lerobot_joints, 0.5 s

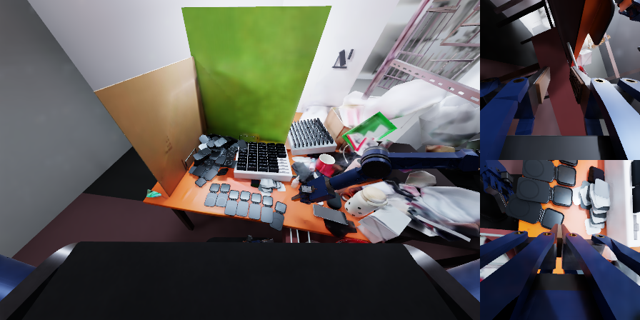R joints -25 10 -124 91 32 -33, 325 -261 96, 16 40 -90, 98 -15 11, 0. L joints 74 126 -4 -35 -65 -68, 180 -145 -71, 24 -97 0, -30 -7 95, 29. Torso joints 29. Base. Camera 21 -1 692, 68 1 -73, 1 -100 0
{"right_j1.pos": -24.7, "right_j2.pos": 9.6, "right_j3.pos": -124.1, "right_j4.pos": 91.2, "right_j5.pos": 32.5, "right_j6.pos": -32.7, "right_grip.pos": 0, "left_j1.pos": 74.2, "left_j2.pos": 125.9, "left_j3.pos": -4.4, "left_j4.pos": -35.2, "left_j5.pos": -64.9, "left_j6.pos": -67.9, "left_grip.pos": 39, "t1.pos": 28.5, "forward.pos": 0.0, "left.pos": 0.0, "turn_left.pos": 0.0}

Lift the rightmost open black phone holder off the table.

{"right_j1.pos": -23.9, "right_j2.pos": 9.0, "right_j3.pos": -124.6, "right_j4.pos": 92.1, "right_j5.pos": 33.1, "right_j6.pos": -33.1, "right_grip.pos": 0, "left_j1.pos": 74.0, "left_j2.pos": 125.9, "left_j3.pos": -4.2, "left_j4.pos": -34.7, "left_j5.pos": -64.9, "left_j6.pos": -69.8, "left_grip.pos": 40, "t1.pos": 24.3, "forward.pos": 0.0, "left.pos": 0.0, "turn_left.pos": 0.0}
